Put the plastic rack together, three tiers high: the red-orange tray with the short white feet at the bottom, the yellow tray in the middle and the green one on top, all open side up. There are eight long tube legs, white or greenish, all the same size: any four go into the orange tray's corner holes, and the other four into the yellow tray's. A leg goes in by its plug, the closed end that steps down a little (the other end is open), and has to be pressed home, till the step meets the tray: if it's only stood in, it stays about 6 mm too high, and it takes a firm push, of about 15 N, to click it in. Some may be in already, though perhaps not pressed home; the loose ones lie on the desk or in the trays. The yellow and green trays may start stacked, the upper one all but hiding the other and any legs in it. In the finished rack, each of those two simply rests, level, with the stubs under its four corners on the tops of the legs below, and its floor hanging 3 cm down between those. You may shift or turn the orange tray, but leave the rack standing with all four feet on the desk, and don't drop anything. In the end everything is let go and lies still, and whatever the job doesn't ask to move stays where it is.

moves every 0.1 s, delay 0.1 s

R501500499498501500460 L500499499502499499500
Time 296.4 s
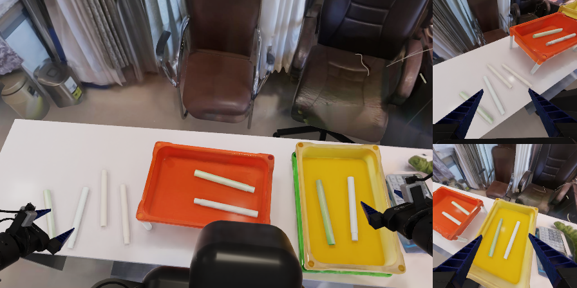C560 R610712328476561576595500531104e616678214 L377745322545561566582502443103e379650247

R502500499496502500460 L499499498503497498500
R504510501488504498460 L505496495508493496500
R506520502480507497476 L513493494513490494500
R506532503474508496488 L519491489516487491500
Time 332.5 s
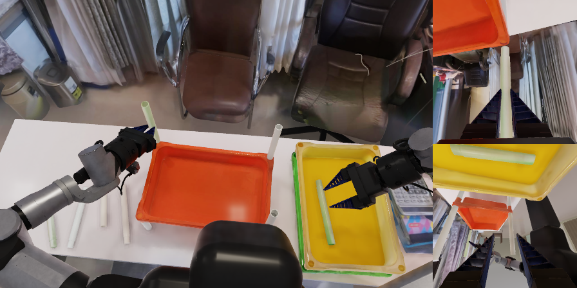C560 R578722330437577490516500401051e614651278 L442732398528557577406500535021e386672290

L500507498
L500505499
L500505500
L500504501
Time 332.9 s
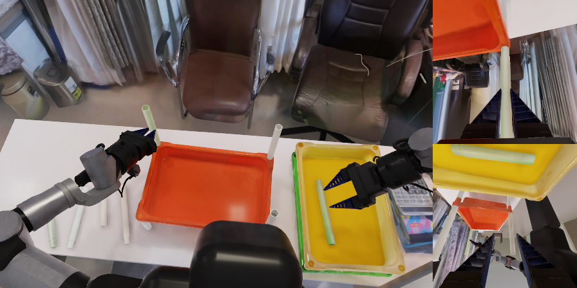C560 R578722330437577490516500401051e614651278 L442735397529557577406500535021e386674290

L500505500
L499507500
L499509499
L499508498
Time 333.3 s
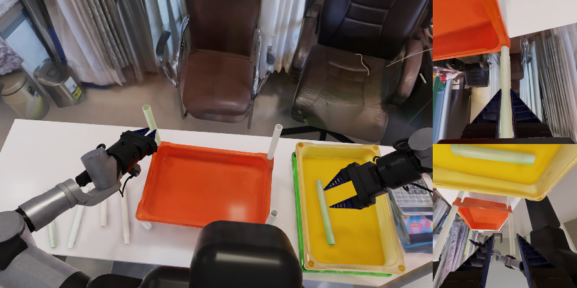C560 R578722330437577490516500401051e614651278 L443736398529556578406499535021e386676290

L499508497
L499508497
L499508497
L499508497
L498508497
L498507496
L499508496
L499508496
L498508496
L498508496
L499508497
L499508497
L499504496
L499501496
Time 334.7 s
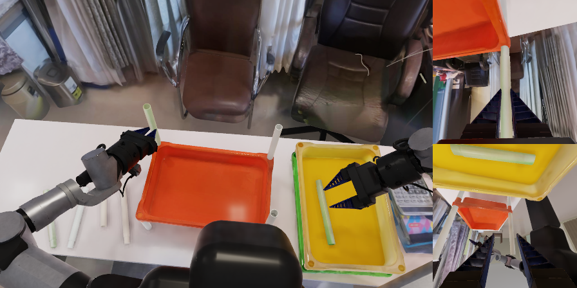C560 R578722330437577490516500401051e614651278 L443736398529556578406500535021e386676290

L499498497
L499494498
L499493500
L499497500
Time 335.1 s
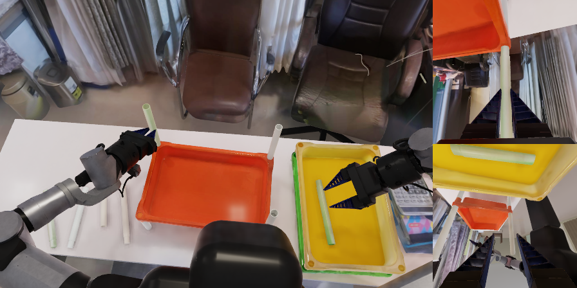C560 R578722330437577490516500401051e614651278 L442735397529557577406500535021e386675290

hold
hold
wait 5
L500502501501500499490
L500504501503500498490
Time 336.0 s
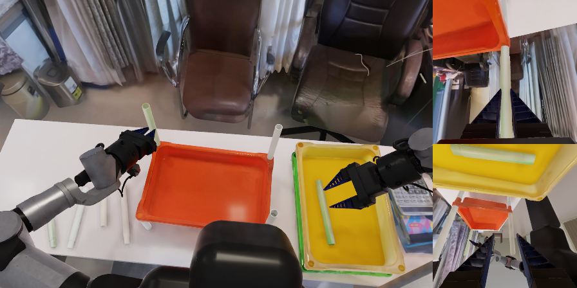C560 R578722330437577490516500401051e614651278 L442734397529557577406500535021e386674289

L501506500
L501506500
L501505501
L500506500
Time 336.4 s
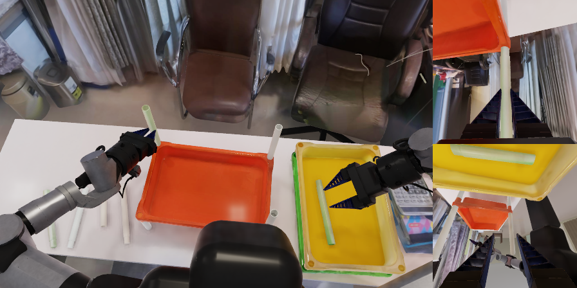C560 R578722330437577490516500401051e614651278 L442736397529555578406500535021e386677289

L500507500
L500507500
L500504500
hold
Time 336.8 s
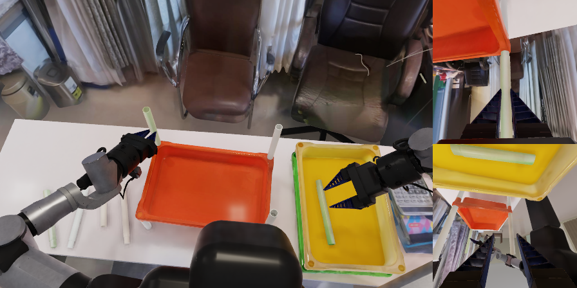C560 R578722330437577490516500401051e614651278 L442738397530555578406500535021e386679288

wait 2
L500504501
L500507501
L499510499
L498511497499499500490
